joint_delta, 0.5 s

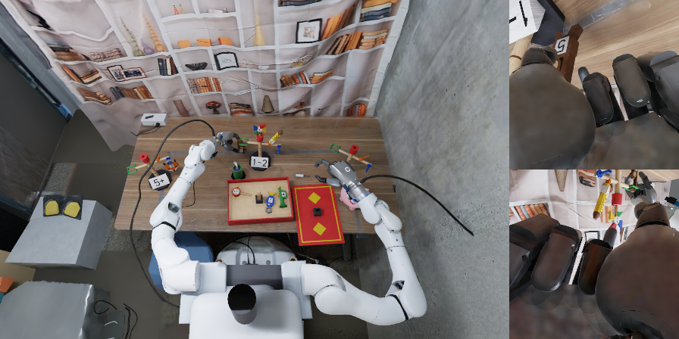R joints -100 -63 34 -110 -4 34 -1, 461 -280 327, 39 65 -65, -86 0 -52, 33, tips -38 -143 234, -37 -184 234, -9 -140 134, 11 -142 126, 27 -153 114. L joints 10 31 46 -70 23 8 -29, 713 81 140, -6 -44 -90, 99 6 -9, 36, tips -41 147 228, -41 192 229, -13 148 138, 9 151 137, 24 157 120. Camera -110 -33 1416, 47 2 -88, 0 -100 -2

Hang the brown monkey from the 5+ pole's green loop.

R500500500500500500500502t500500500i500500500 L510486509510510506522500i500500500
